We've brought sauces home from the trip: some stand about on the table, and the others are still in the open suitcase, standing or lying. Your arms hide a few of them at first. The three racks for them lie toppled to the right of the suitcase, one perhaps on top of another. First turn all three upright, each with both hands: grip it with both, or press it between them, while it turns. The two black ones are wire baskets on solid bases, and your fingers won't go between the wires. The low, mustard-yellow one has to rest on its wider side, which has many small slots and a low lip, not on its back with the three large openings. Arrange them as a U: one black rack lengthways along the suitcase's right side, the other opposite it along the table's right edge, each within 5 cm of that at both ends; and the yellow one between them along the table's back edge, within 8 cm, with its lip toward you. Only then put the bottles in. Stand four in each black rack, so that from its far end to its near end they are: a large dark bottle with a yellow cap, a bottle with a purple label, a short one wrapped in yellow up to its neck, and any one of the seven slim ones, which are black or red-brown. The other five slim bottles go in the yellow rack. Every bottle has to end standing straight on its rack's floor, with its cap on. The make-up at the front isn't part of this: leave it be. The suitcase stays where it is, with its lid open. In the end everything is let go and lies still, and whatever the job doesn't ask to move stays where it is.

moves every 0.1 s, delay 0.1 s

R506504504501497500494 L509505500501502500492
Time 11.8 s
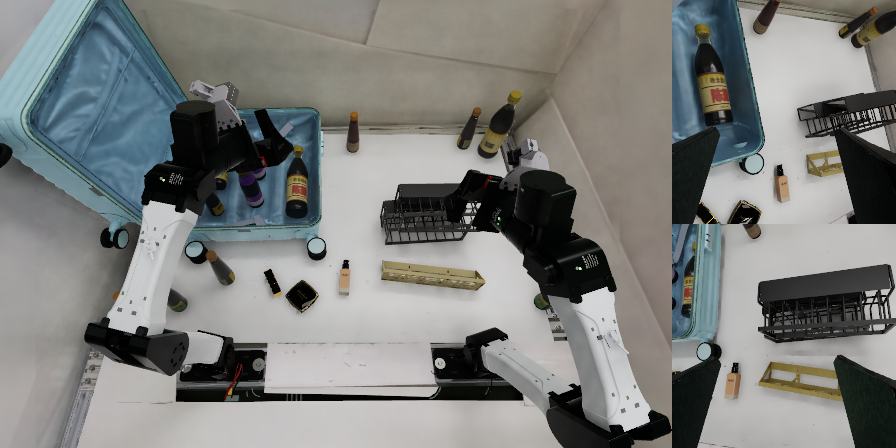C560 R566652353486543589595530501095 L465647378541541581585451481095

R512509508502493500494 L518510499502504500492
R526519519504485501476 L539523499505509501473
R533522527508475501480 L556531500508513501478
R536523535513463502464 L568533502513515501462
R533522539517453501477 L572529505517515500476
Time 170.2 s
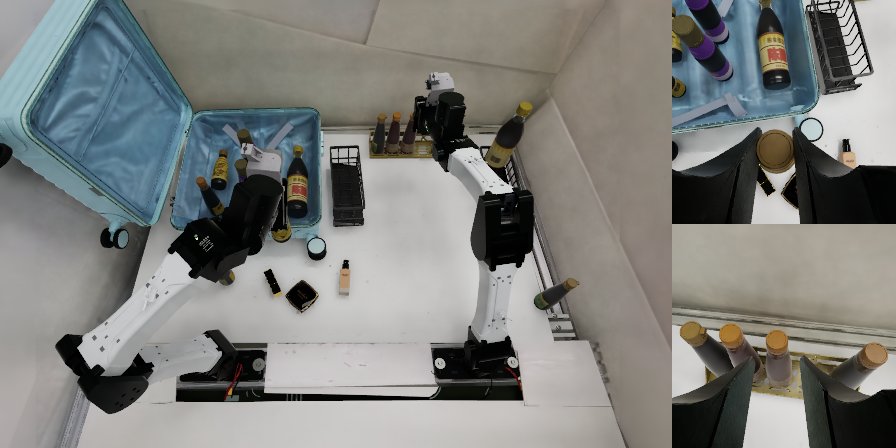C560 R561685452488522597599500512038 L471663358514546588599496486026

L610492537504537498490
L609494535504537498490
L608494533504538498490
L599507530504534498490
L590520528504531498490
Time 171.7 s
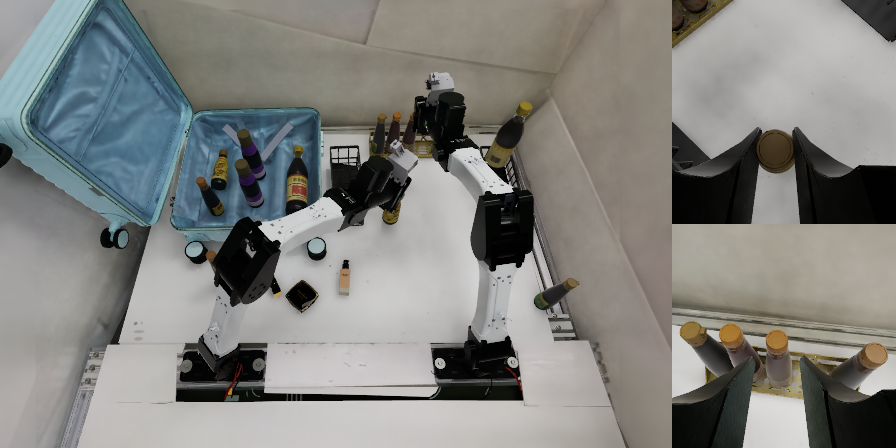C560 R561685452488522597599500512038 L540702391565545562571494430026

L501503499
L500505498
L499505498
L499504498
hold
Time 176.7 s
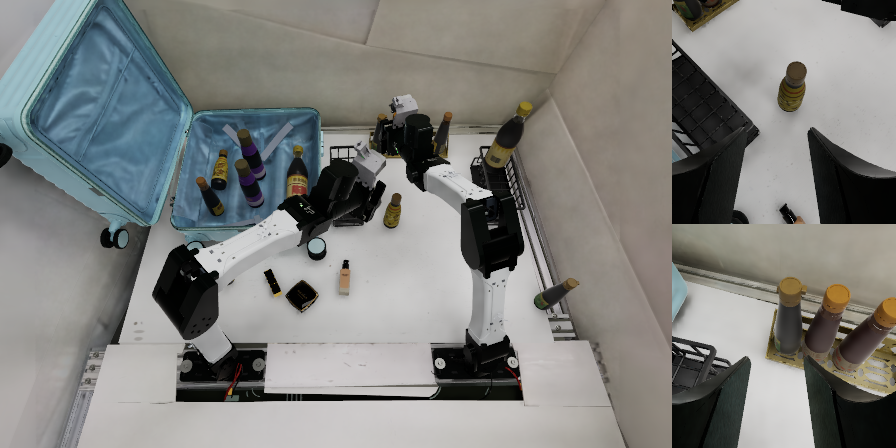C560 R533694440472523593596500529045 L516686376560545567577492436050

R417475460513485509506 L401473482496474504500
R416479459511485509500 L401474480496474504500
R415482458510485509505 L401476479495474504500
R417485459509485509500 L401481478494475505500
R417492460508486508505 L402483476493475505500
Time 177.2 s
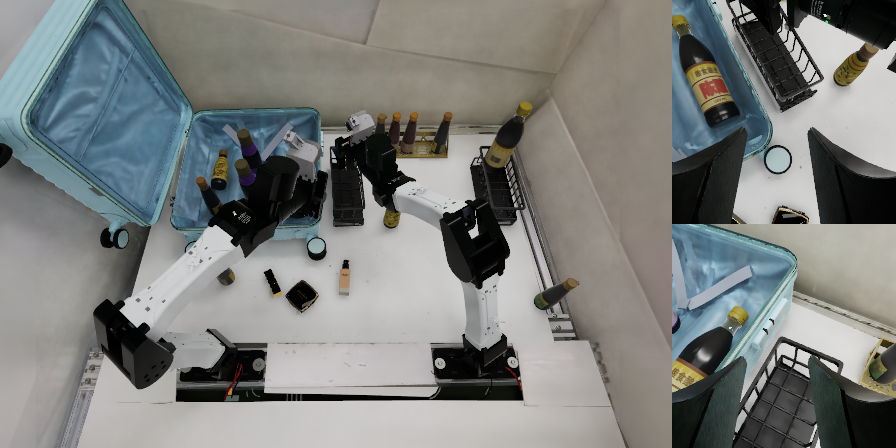C560 R500689425451509586587501550053 L483672369538547579592491461050

R417501462507486507500 L403481475493476505500
R416504463506486507506 L406475474494476505500
R415500463506485507500 L408470473495477504500
R418494464507485508505 L413470471495480504505
R419490464507485508500 L416474470494482504505
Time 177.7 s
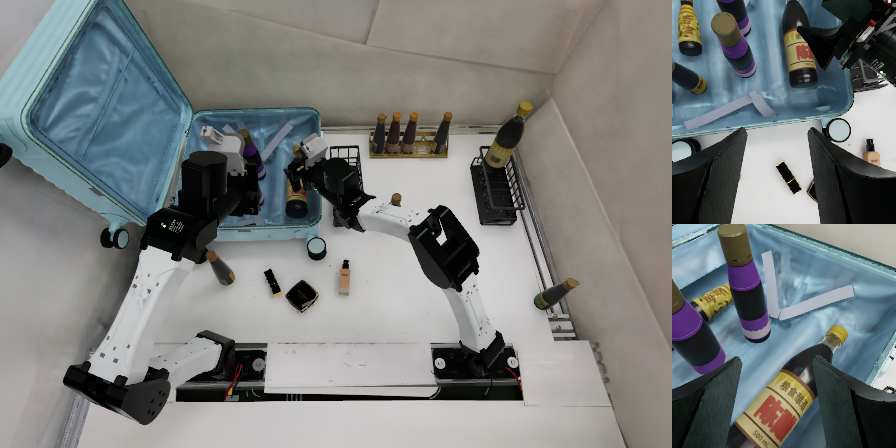C560 R467691409434501575575501566060 L446663362509553584600492494051

R435492470506488507500 L434481473494488504500
R448496474505490505500 L453486477495493504500
R471498484503494503500 L479495484496500503500
R485497492502496502500 L493499490497503502500
R494496495502498502500 L499500495498504502500
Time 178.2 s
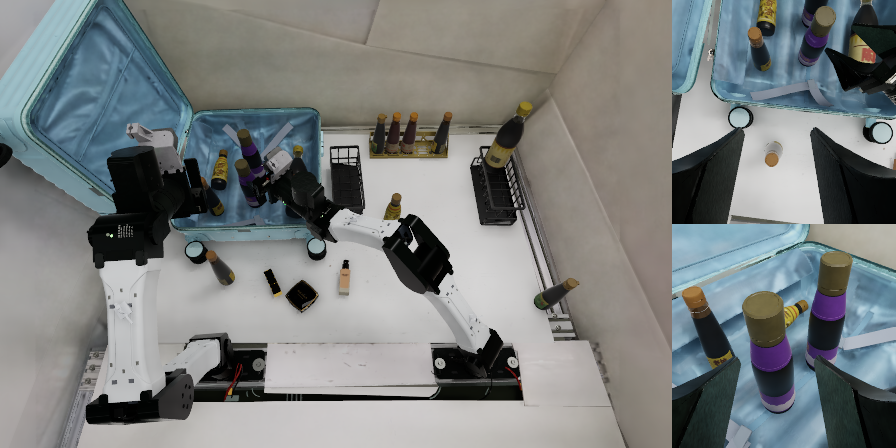C560 R446690400425493566566502575062 L424656355492557582599494514055

R495495496502498502500 L500498497499503502500
R495497496 L498496498500501503500
R495497496 L497495498501501503500
R496498496 L497494498502501502500
R496499496 L498496499
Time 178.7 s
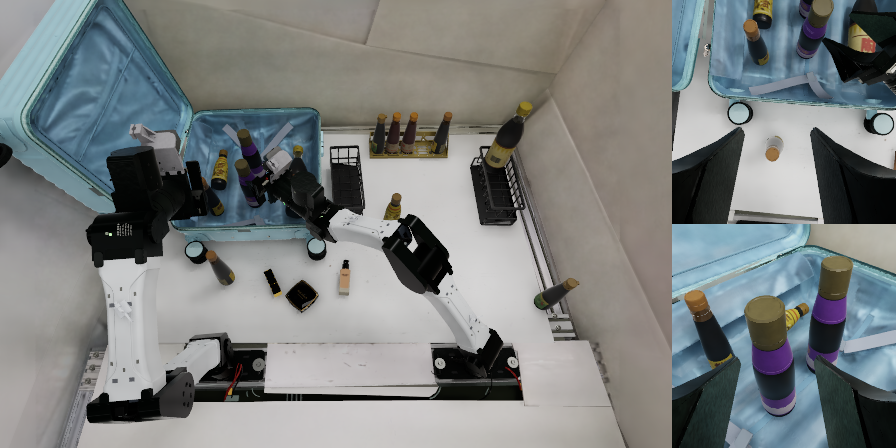C560 R446689400425492566566502575062 L424656354494559581599495512055

R496500496 L499497499
R497501497 L500497499
R498502498 L501497499
R499501499 L501498499
hold
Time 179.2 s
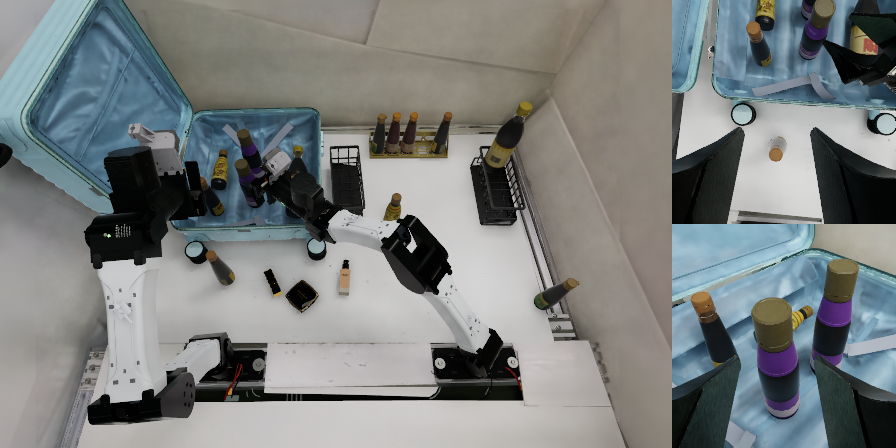C560 R445689399424491565565502576062 L423656354493558581599496511055

hold
hold
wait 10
R493500506
R485500512
R478501518
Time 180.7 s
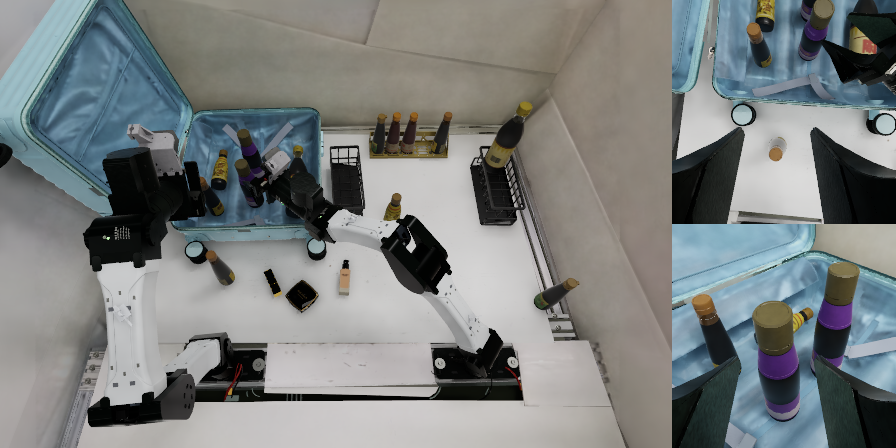C560 R444687400425489565565502576062 L423655354493557582599496511055

R476509519498500497500
R479515517496500496500
R482518515496500495500
R490518508495500494500
R496517504496500495500
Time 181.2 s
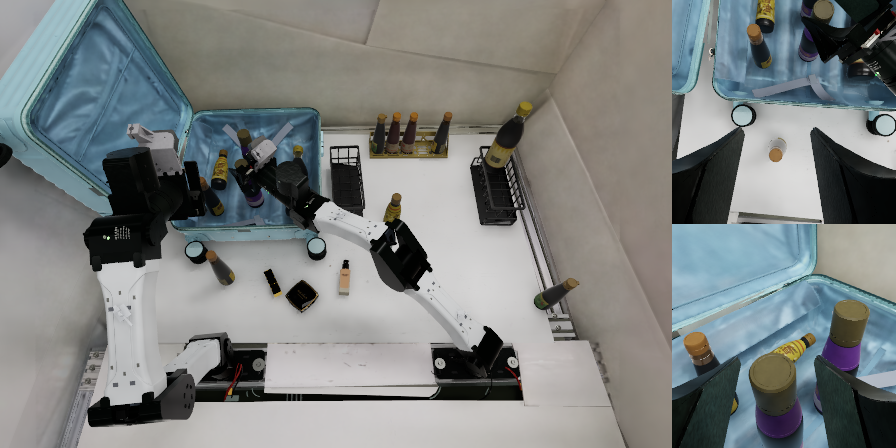C560 R435684407425485564565502576062 L423655354493557582599496511055

R500515500496500495500
R500510500497500497500
R500509500498500497500
R500507500
R500506500498500498460
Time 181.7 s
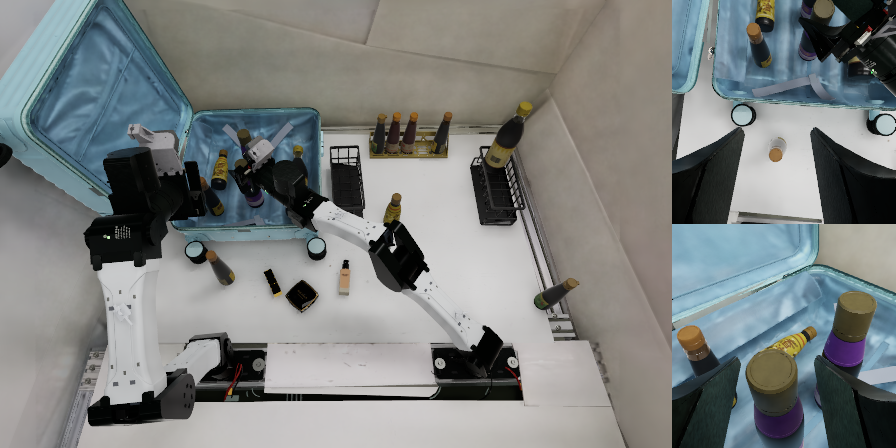C560 R434687407424489565565502576062 L423655354493557582599496511055

R500504500499500499460
R500502500500500500460
R500501500500500500467
R500501500500500500467
R500501500500500500467
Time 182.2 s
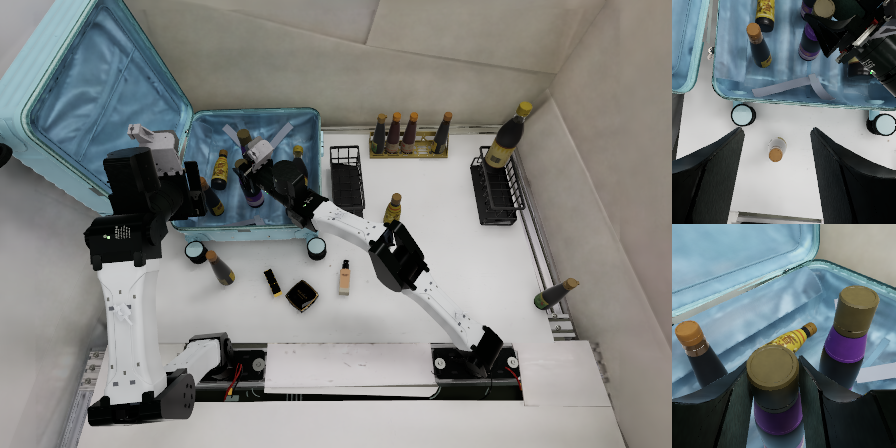C560 R434688407424491565565501576034 L423655354493557582599496511055

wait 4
R502484499
R504468497
R505455496
R507444495
R507444495502500503490
R506444495504500506490
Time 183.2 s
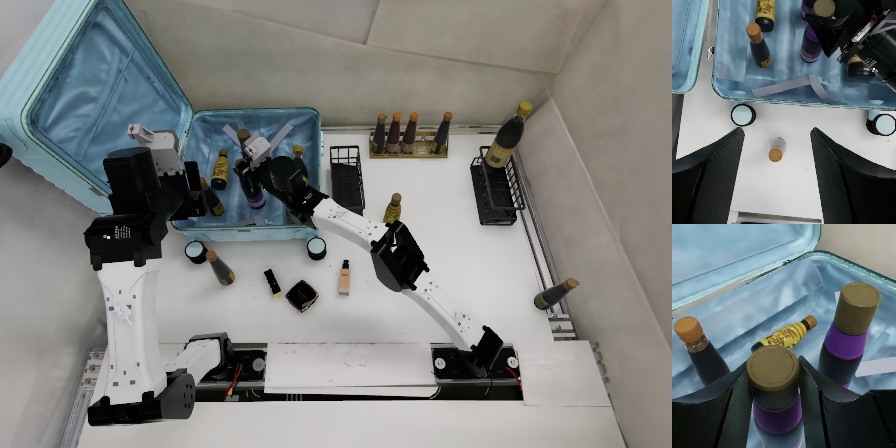C560 R434688407424497565565501576034 L423655354493557582599496511055

R506444496505500508490
R506444496506500508490
R506444496506500508490
R506444496506500508490
R506445496505500508490
R505446496506500508490
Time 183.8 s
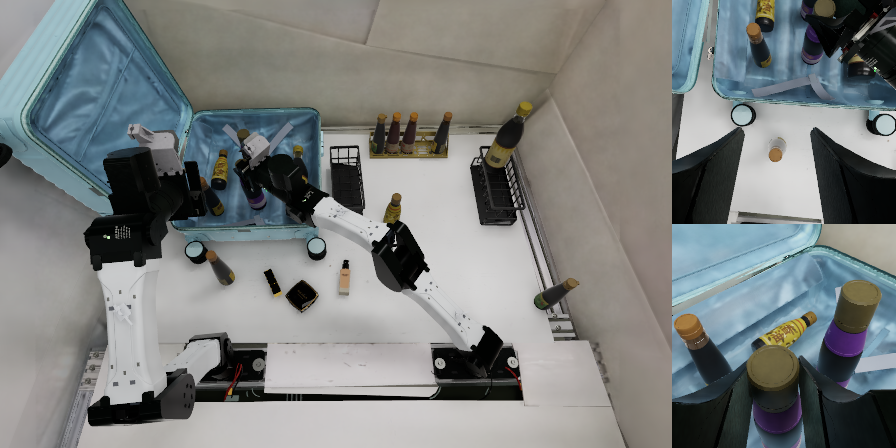C560 R435688407424500565565500576034 L423655354493557582599496511055

R511432492506500509490
R516420488507500510490
R527404480507501509490
R535400474506501508490
R546413474504503505490
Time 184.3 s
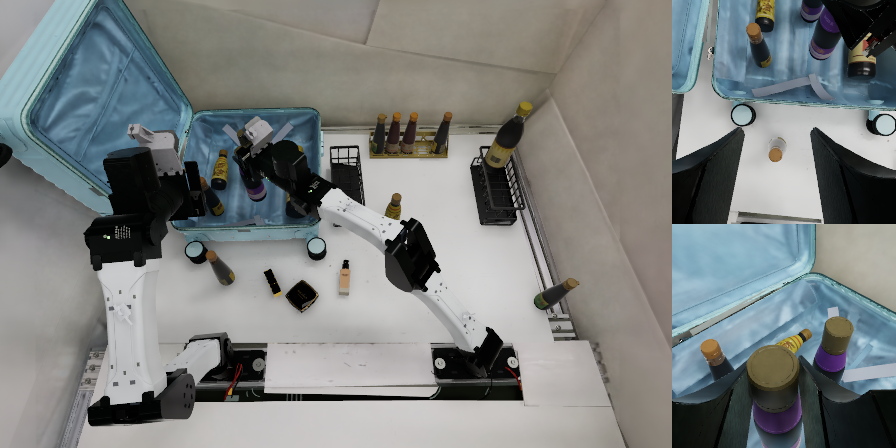C560 R440668403424496565565501576034 L423655354493557582599496511055

R552432478502505503490
R565466488499510500490
R576494500497515498490
R587517511496520497490
R596523521497524499490
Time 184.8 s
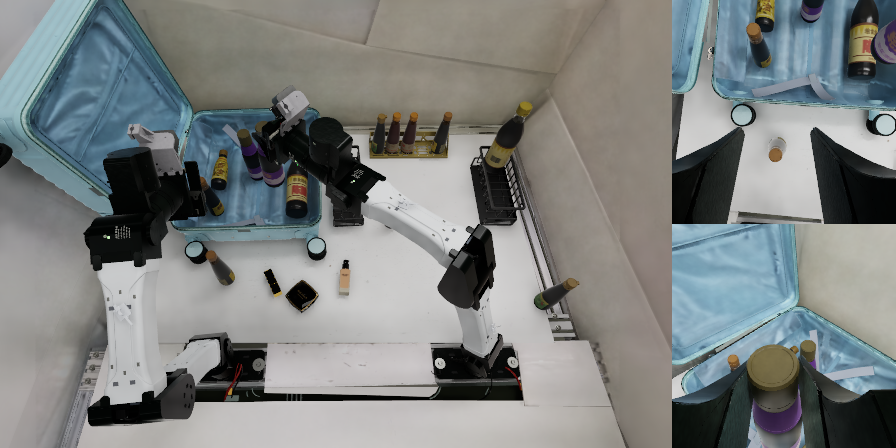C560 R463639390427491568568501573034 L423655354493557582599496511055

R601518524499526501490
R601509521502525503490
R600500517504524504490
R599496514505524504490
R598499514504524503490
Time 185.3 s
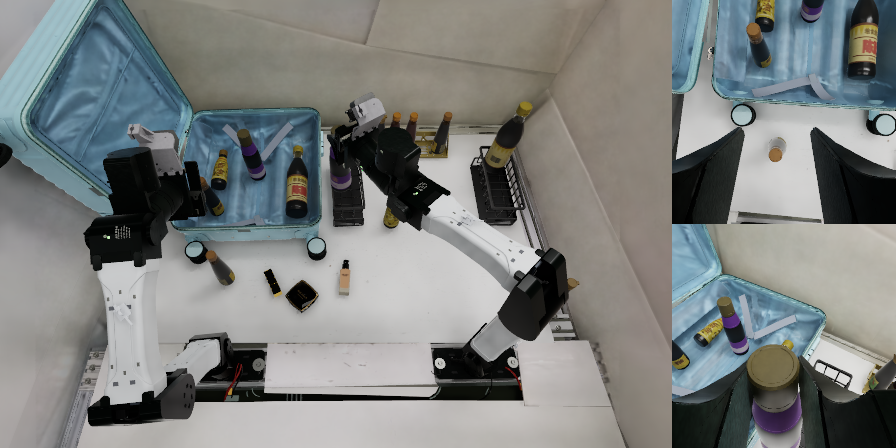C560 R503643393449497586586501551034 L423655354493557582599496511055

R597505514503523502490
R597512516501523501490
R597518516500523500490
R595521517498522499490
R594524517497521499490
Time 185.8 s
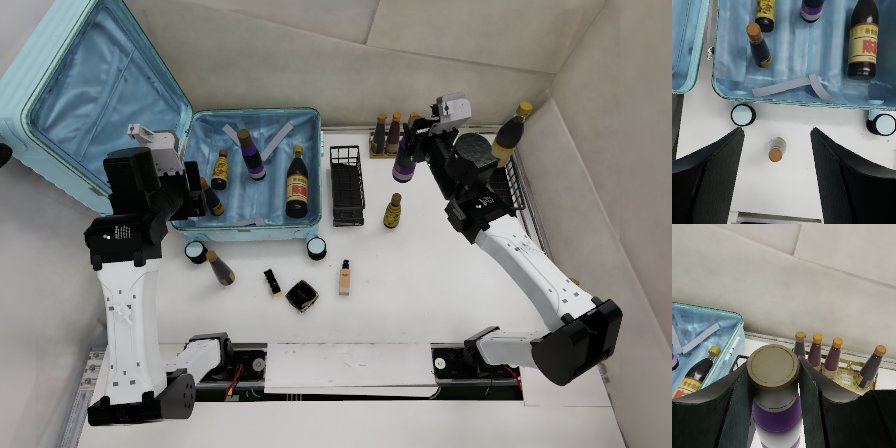C560 R545638394477490597597502523034 L423655354493557582599496511055

R592528522496519499490
R589532526495517499490
R585540536495515499490
R582545544495514500490
R580550553495513501490
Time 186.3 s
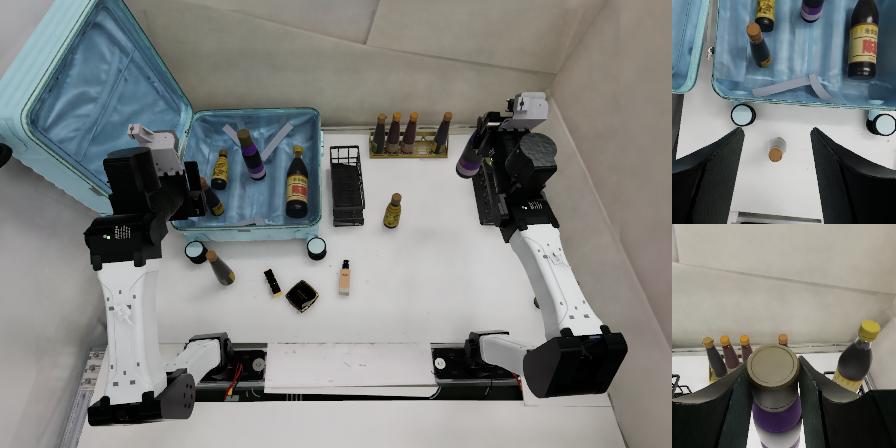C560 R585638397507489599600501493034 L423655354493557582599496511055

R581554559495512501490
R575548556498511501490
R569534550502510501490
R548522538506507500490
R530517529508504499490
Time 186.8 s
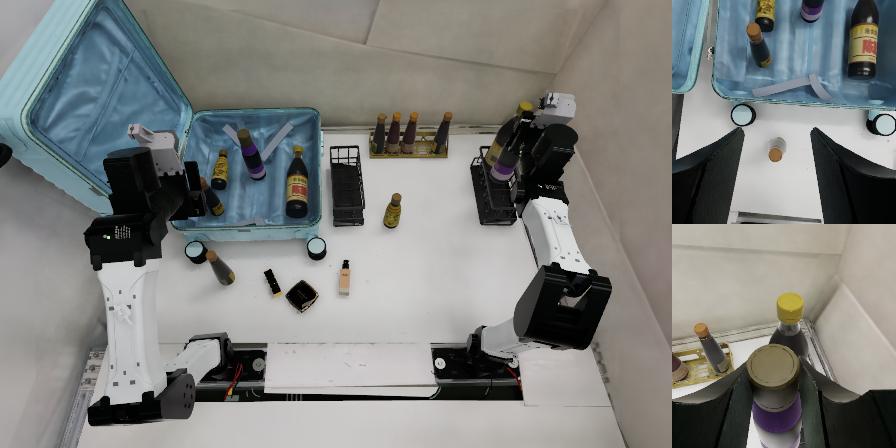C560 R615658412526501597597500474034 L423655354493557582599496511055

R515511521508501499490
R509509517507500499490
R507513515504500500490
R506518514
R506521513
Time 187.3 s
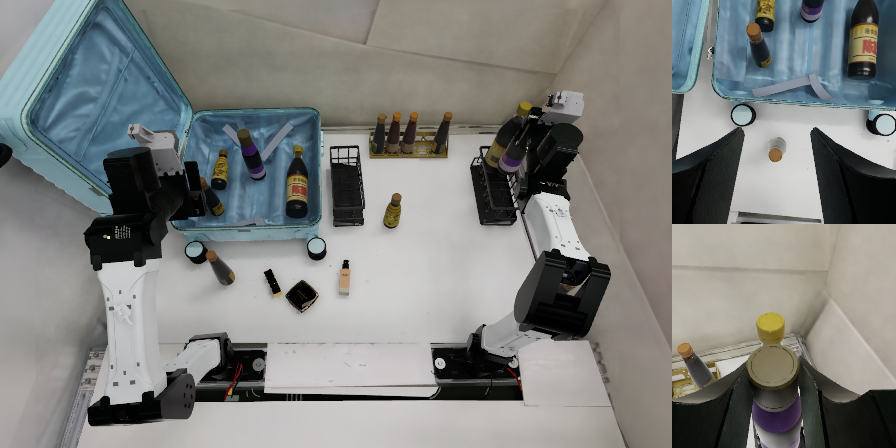C560 R619656415528494596596500472034 L423655354493557582599496511055

R506522513
R505522512
R504518509
R503510504
R502501501
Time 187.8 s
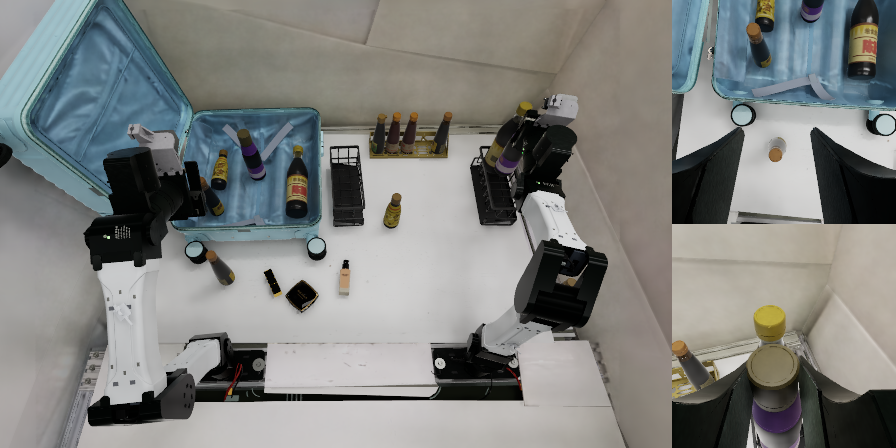C560 R620662418528496596596501472034 L423655354493557582599496511055

R502494499
R501494499
R501497499
hold
hold
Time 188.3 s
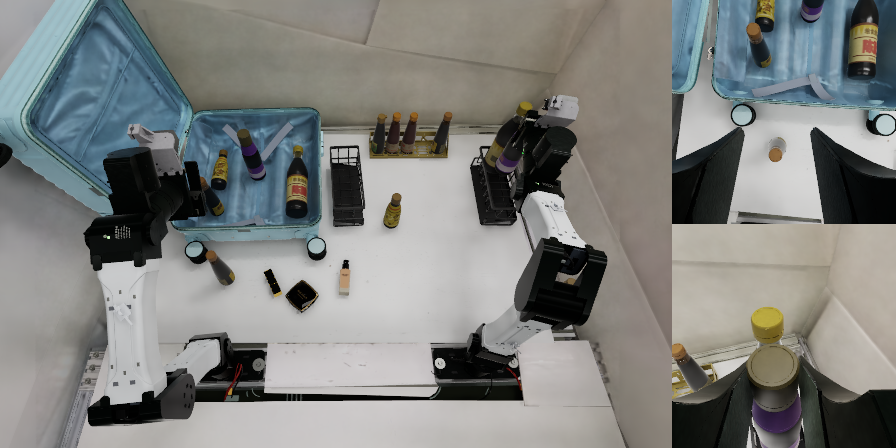C560 R621661418528494596596501472034 L423655354493557582599496511055

hold
R500509500 L506507511500500499500
R501517501498500500490 L512513522500501497500
R502526502 L521522545500501494500
R502531503 L527526563500500492500
R501532505 L531524577502499490500
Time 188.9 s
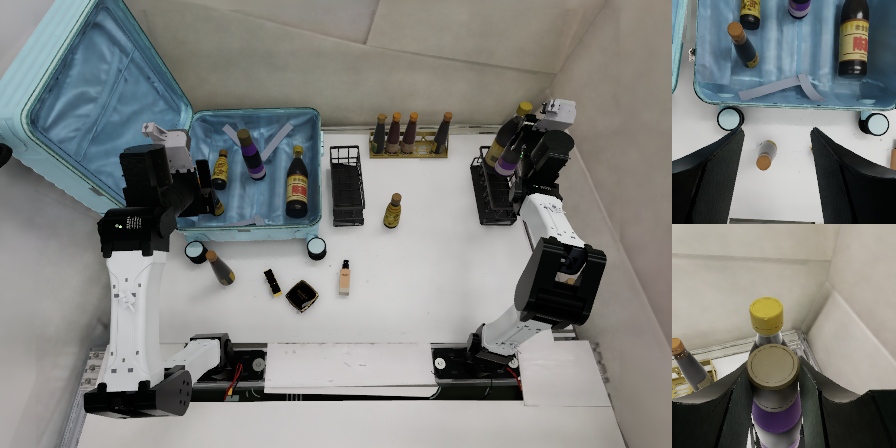C560 R621665418528495596596501472034 L428661360499560580599492508055

R500531506 L533520583504498489500
R498526509 L533514584506497488500
R497520510 L534508585507497488500
R495517512 L536501587509498487500
R495516511 L538496588510498487500
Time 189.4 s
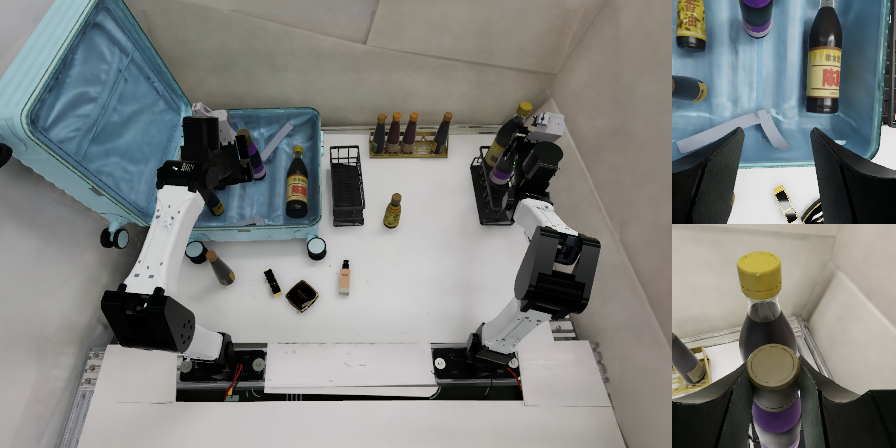C560 R621676420528497596596501472034 L442677389507566575598480507055

R495512508 L539497587509499486500
R494508506 L540500585508500486500
R494505504 L540505582507501486500
R495502503 L540510578506501486500
R495503503 L536523566505501488500
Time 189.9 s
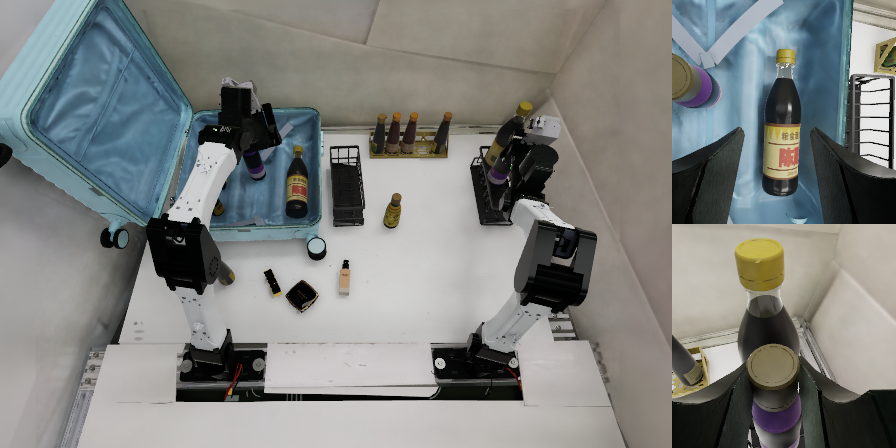C560 R621679421528495596596501472034 L456685422515561577594467507055

R495504503 L531535556504501489500
R496504503499500500516 L524549542504501491500
R496504502499499500516 L520555537505501492500
R498502501499499500515 L515543531506501494500
R500510500495500500500 L513535525506501495500
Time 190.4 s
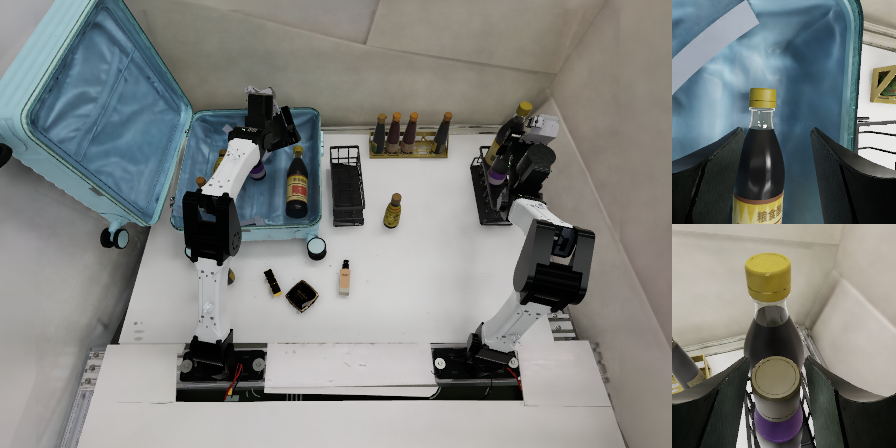C560 R620676422528490595596502472048 L465707440522561577590458507055

R498512490491500502500 L510515517506501496500
R496506481490500502500 L507501511506501497500
R491494469490500502500 L505492507505501498500
R487484458490499502500 L504491506505501498500
R476499459487496502500 L504493504503501499500
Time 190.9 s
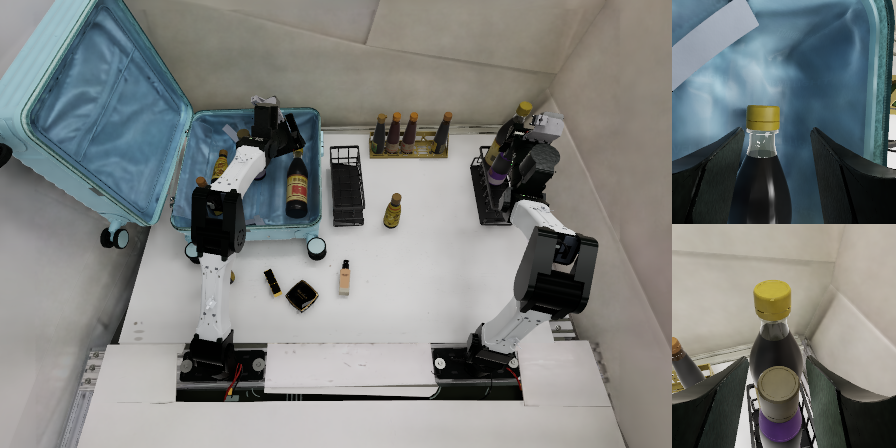C560 R619668418528486595596502472048 L467715444524558578589455506055

R467521464483493502500 L503494503
R449554470475487502500 L503495502
R435576472469483501500 L502496502
R426582469468480500500 L502496502
R422577465469479499500 L501497502
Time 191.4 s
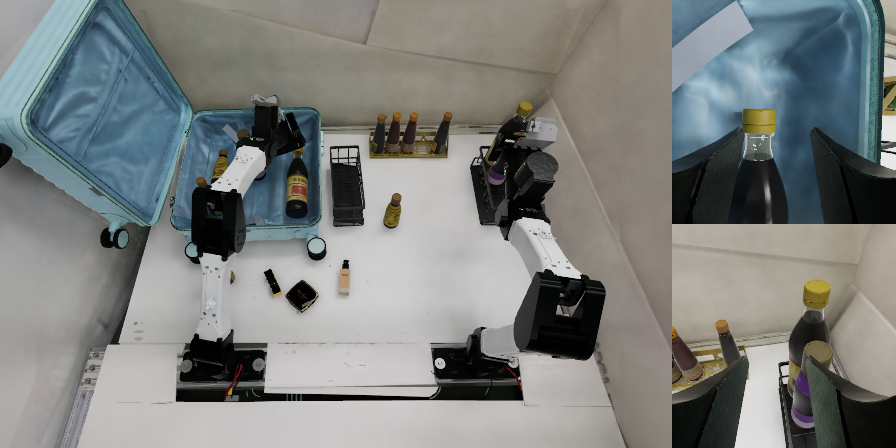C560 R602664406516492598599500484048 L468715444525556579589455505055

R423572462470478498505 L500497502
R425571461471479497505 L500497502
R426573459470479496505 L500497502
R427576457470479495500 L500497501
R431574457470480495500
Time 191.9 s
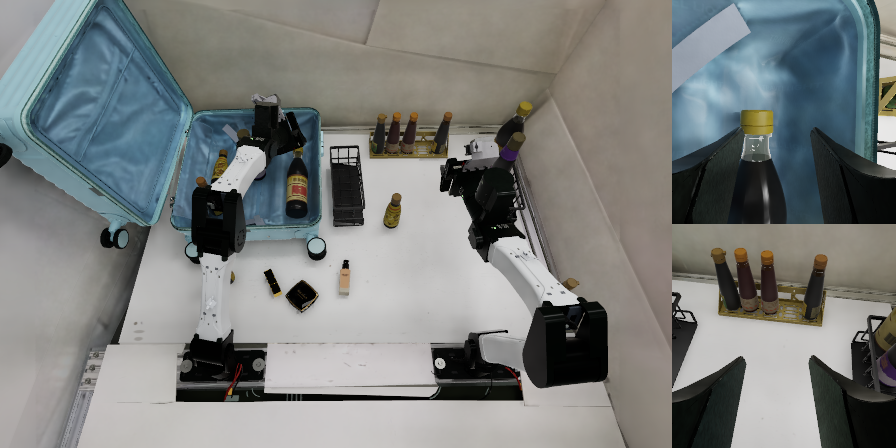C560 R569678396487511598599498514054 L468714445525556579589454504055

R435572457472481494500
R451564462475486494500
R465559468477490494500
R487553478480496494500
R501547484482500495500
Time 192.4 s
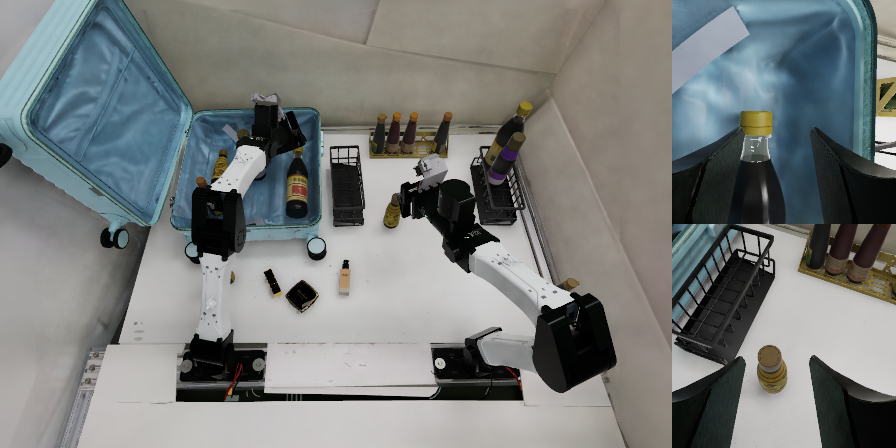C560 R543689386463526589592499538054 L468713445525556579589454504055

R508539487484502495500
R508536487486502496500
R508535488486502496500
R508534488487502496500
R508533488487502496500
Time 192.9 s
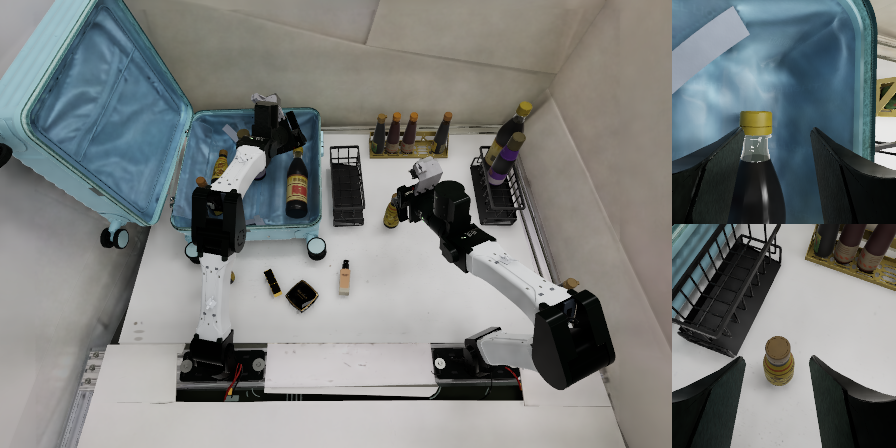C560 R542692385463530588592499539054 L468713445525555579589454504055

R507528490489501496500
R506519493492501497500
R504510496496501498500
R502504498
hold
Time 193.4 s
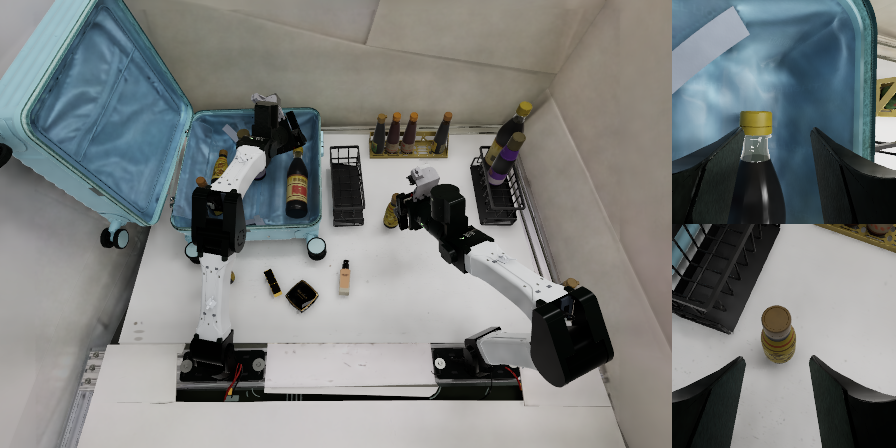C560 R544700382465541584593500538054 L468713445525555579589454504055

R500498501
R500497501
R499497501
R500497501
R499497501
R500497501
R499497501
R500497501
R499497501
R500497501
R499497501
R500497501
R499497501
R500497501 L501510502
R499498500 L501520504
R500498500 L502530506
L502539506
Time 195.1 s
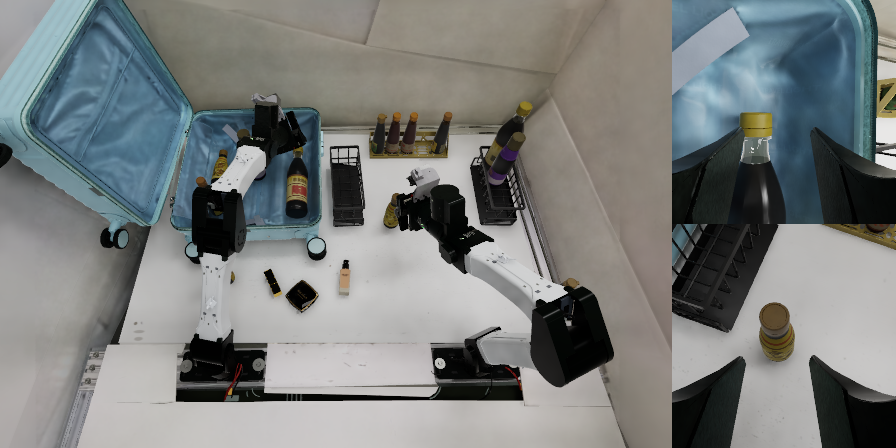C560 R544700382466541585593500537054 L468714446525555580589454504055

L502542505
L503539506
L502524505
L502512504
L501503502
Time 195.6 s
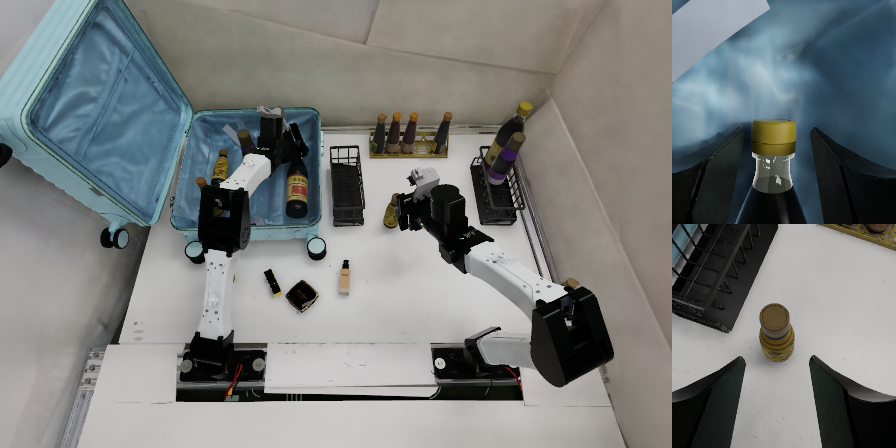C560 R544700382466541585593500537054 L469727447525557578589455505055

L501501502
L501502501
L501503500
L500503499
L500503499
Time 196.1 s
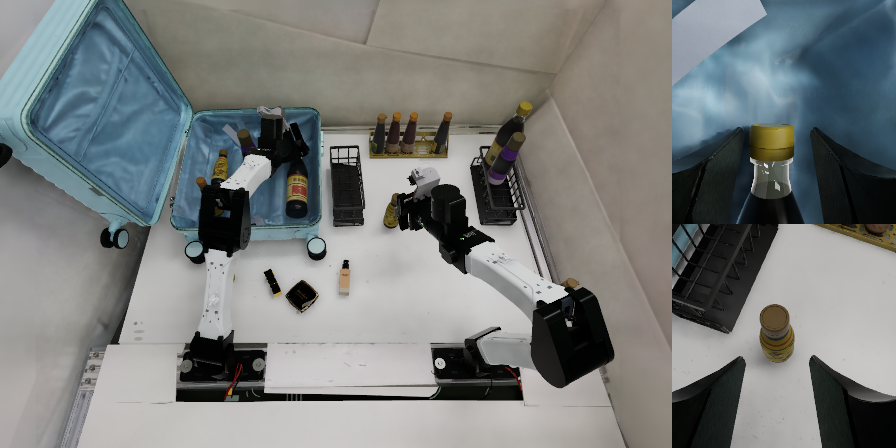C560 R544700382466540585593500537054 L469727448525555579589454504055

L500503499499500500493
L500501500500500500493
L500501500500500500486
L500501500500500500486
L500501500500500500486
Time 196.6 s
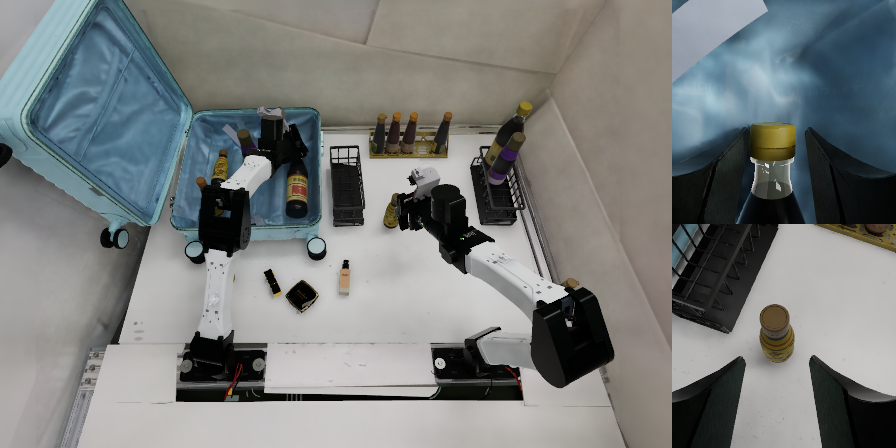C560 R544700382466540585593500537054 L469728448525555579589454504042

L500501500500500500486
L500500500500500500486
L500500500500500500486
L500500500500500500493
L500500500500500500493
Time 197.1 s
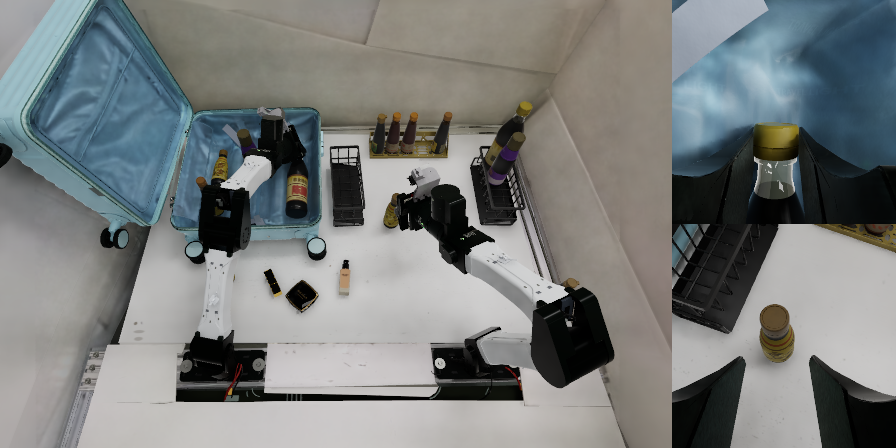C560 R544700382466540585593500537054 L469728448525555579589454504032

L500500500500500500493
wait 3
L500486500502502500490
L500472500505504500490
L500455500508506501490
L501438500511509502490
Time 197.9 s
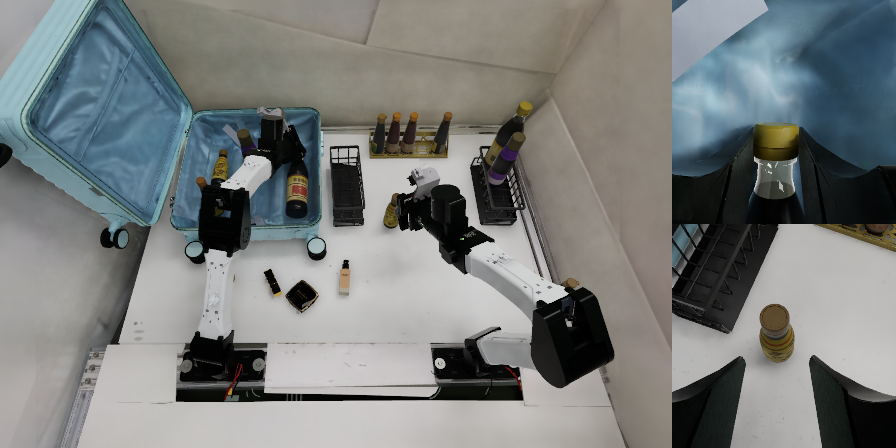C560 R544700382466540585593500537054 L469728447526555579589454503032

L503421499514511503490
L503404500517512504490
L502388502522512505490
L501375504525512505490
L501366506530511506490
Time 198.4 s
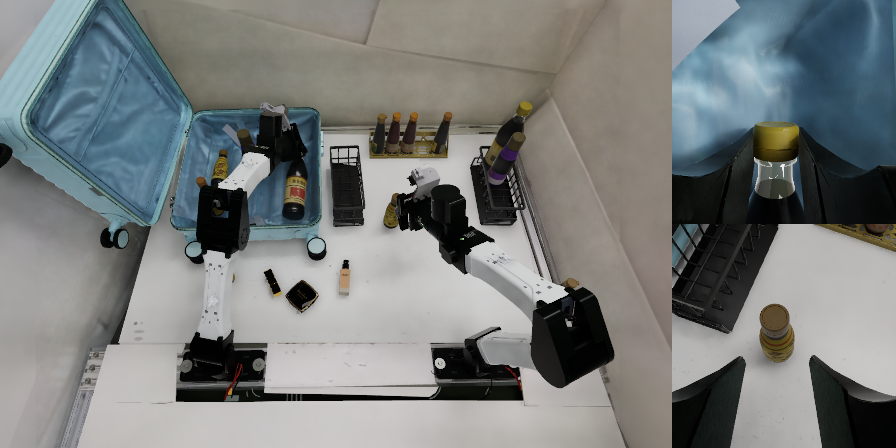C560 R544700382466540585593500537054 L470723445531556577591458494032

L500362507533510506490
L499363505537509507490
L500366504539509508490
L500369503544507508490
L501373502547506509490
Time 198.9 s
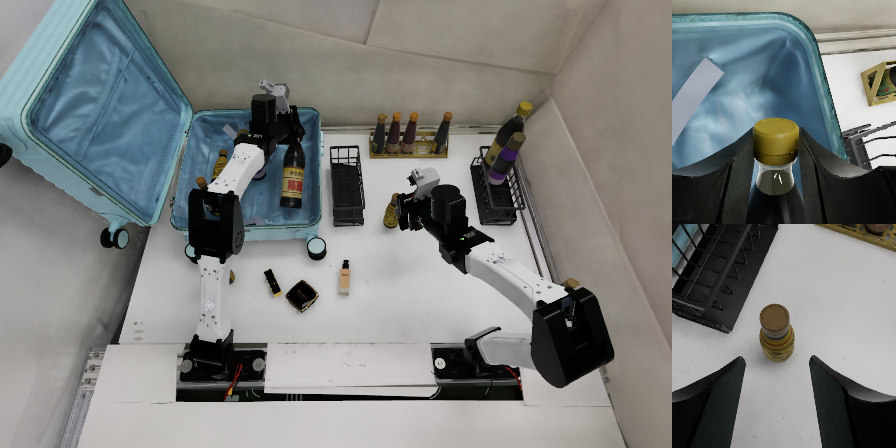C560 R544700382466540585593500537054 L470702447534543584593470477033

L500383500546505508490
L498388502545503509490
L495398503539502507490
L491405503533500505490
L490411502528499503490
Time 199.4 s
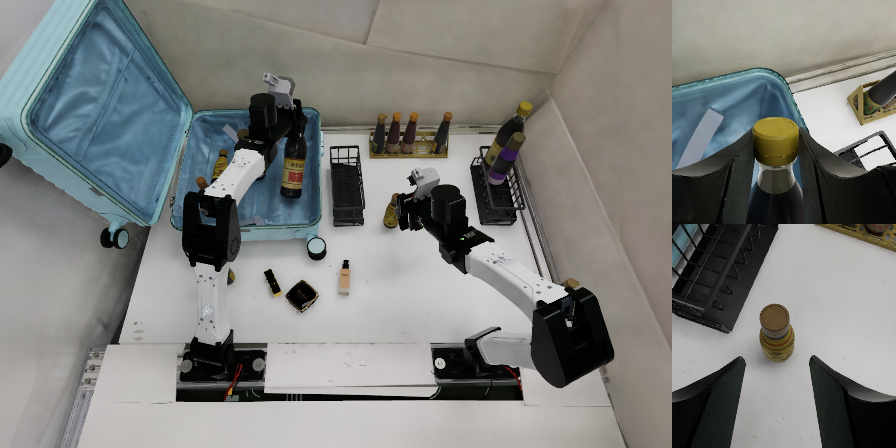C560 R544700382466540585593500537054 L473690447538524589592483465032

L489417500525499503490
L489420499523499503490
L489421498522499502490
L489424498521499502490
L490430498519499501490
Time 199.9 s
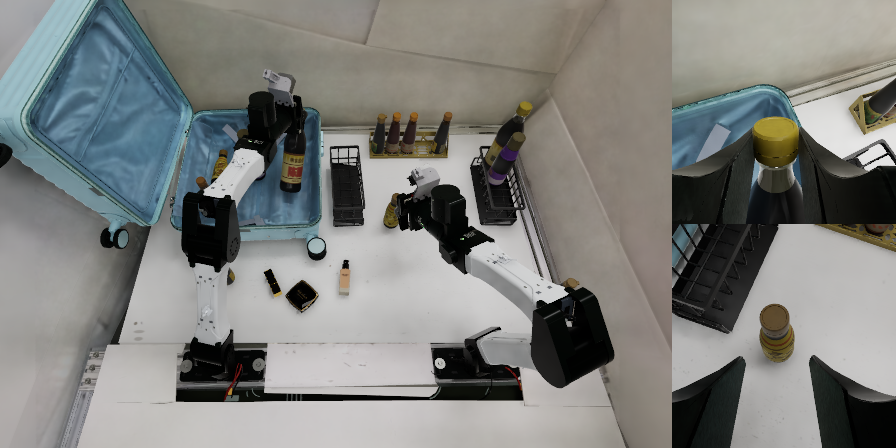C560 R544700382466540585593500537054 L473684448539518590592489463032

L492442499516498499490
L496458500511499497490
L503473500507500496490
L507486500503501496490
L507493500501501496490
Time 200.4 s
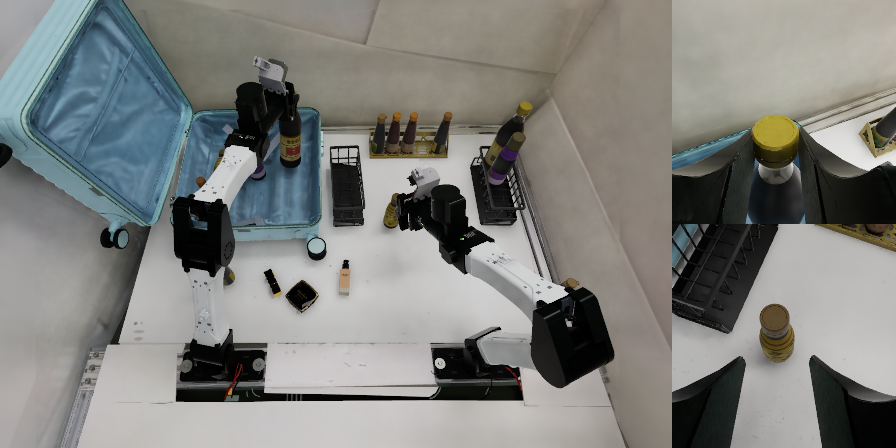C560 R544700382466540585593500537054 L469670448537505593593497463032

L506495500500501497490
L505496500
L504498500
L503502500
L502505500
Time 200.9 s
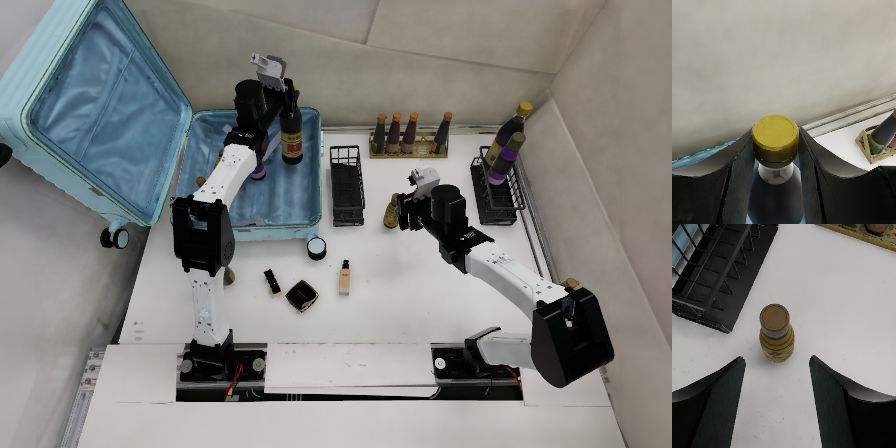C560 R544700382466540585593500537054 L469667449537503593593495463032

L501505500
L501505500
L501505500
R496504509 L502494493
R493508517 L503483486
R489512526 L505460472500501500490
R486510532 L506438459501501499490
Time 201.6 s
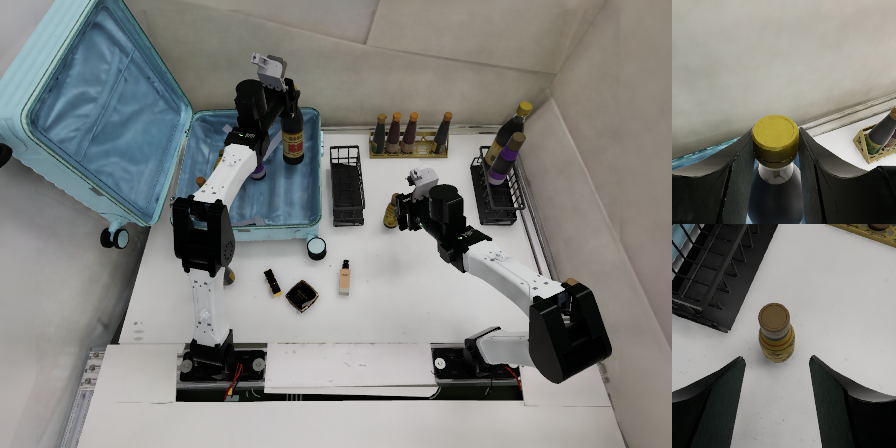C560 R544704383466543584593500537054 L470667448537504593593494463032

R485498534504500502500 L506418449503501498490
R486490533507500503500 L505408445504501498490
R489486525507500503500 L512421448504501498490
R492485518506500503500 L518443453503501498490
R494485513505500503500 L536482461501502498490
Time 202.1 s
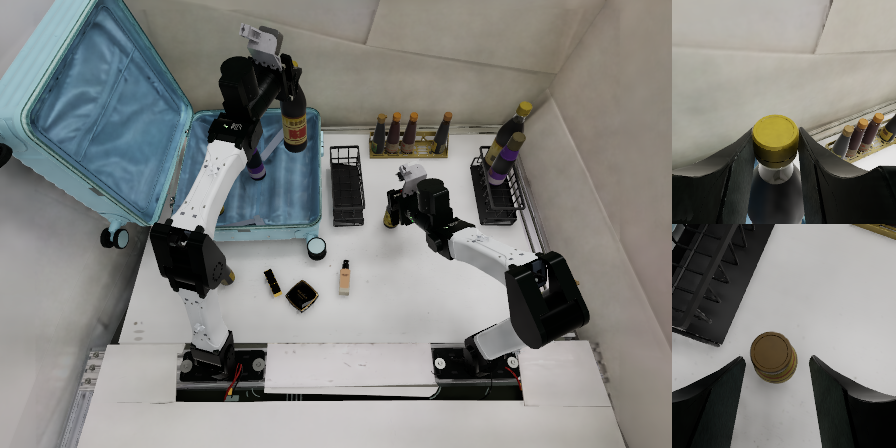C560 R540710390467545583593500537054 L475634430541493591591495459032

R495485512505500502500 L551514471498503498490
R495486511504500502500 L560543494497503499490
R495487510504500502500 L562559515497502499490
R496489509503500502460 L552564533498499499490
R498495505502500501460 L545567546500497499490
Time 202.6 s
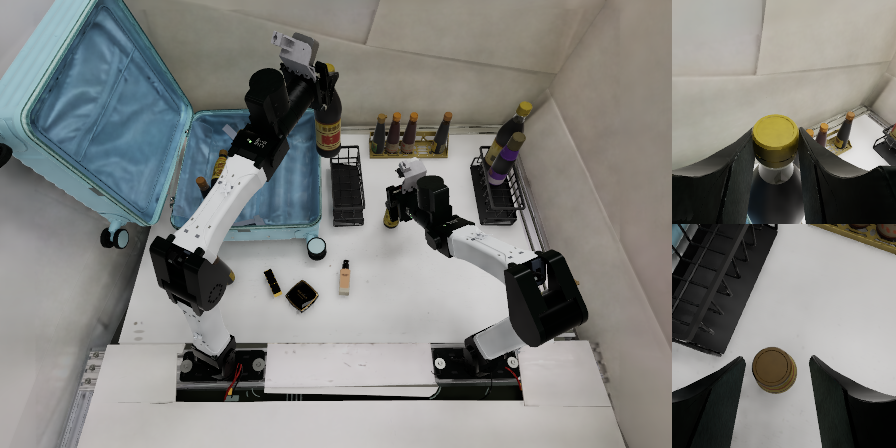C560 R539707393466542584593500537049 L498629416550486586586494449032

R499500502500500501460 L526568543499495500490
R499501500500500500476 L513562533499494500490
R500501499500500500476 L503541519500495500490
R500501499500500500476 L499521511502496499490
R500486499 L499512510503497499490
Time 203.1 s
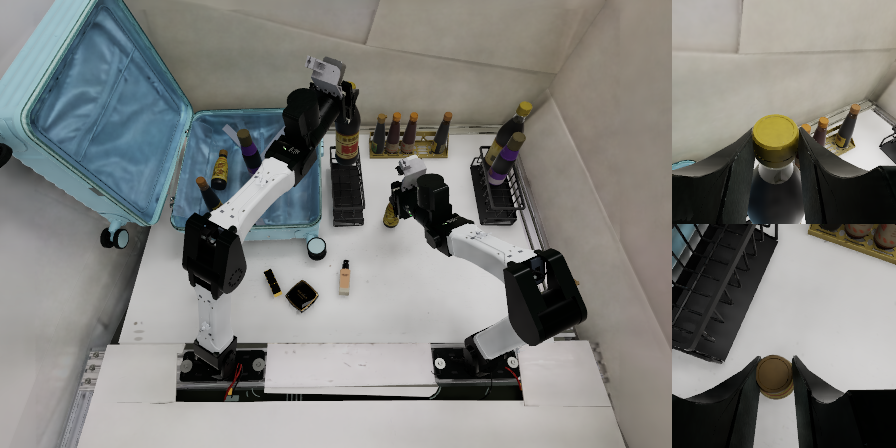C560 R539706394466540585593500537025 L507647426548488587587493451032

R500472499 L499513510
R501460499 L500519510
R501450499 L500523509498498502490
R501458497 L501525509497498502490
R502471495 L501525508496499503490
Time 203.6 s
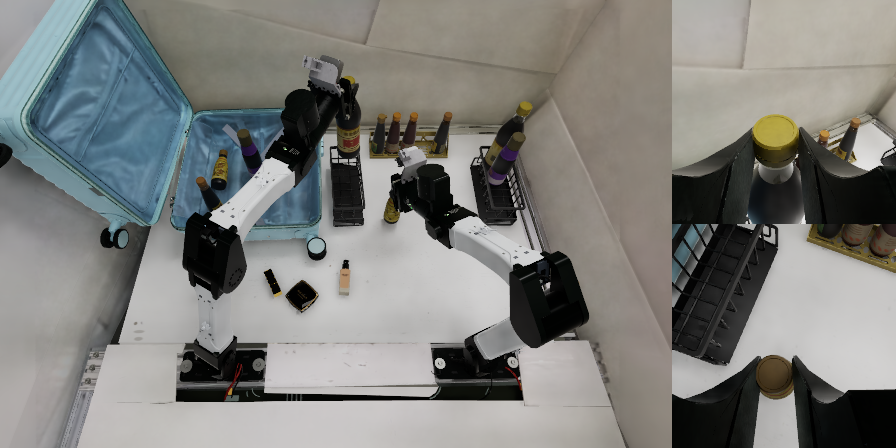C560 R539698395466542584593500537025 L507644426547482587587493452032

R502485494 L502521506496499503490
R502491495 L501512503
R502489497
R501487498 L498495498
R501486499503500502490 L498494498
